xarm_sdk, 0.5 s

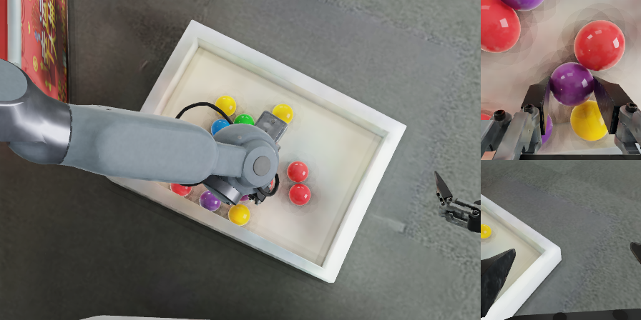R 310 -340 240, 79 21 -58, 27 -96 1, 101. L 286 -6 46, 0 0 -100, -52 -85 0, 38. Camera 122 -8 1188, 19 1 -98, 4 -100 0
right.set_servo_cartesian([309.5, -339.8, 240.4, 179.4, -54.8, 16.0])
right.set_gripper_position(850)
left.set_servo_cartesian([285.7, -6.2, 46.1, 179.9, -0.1, -31.4])
left.set_gripper_position(319)

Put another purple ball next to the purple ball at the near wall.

left.set_servo_cartesian([290.2, 1.2, 102.3, 179.7, -0.1, -29.8])
left.set_gripper_position(271)
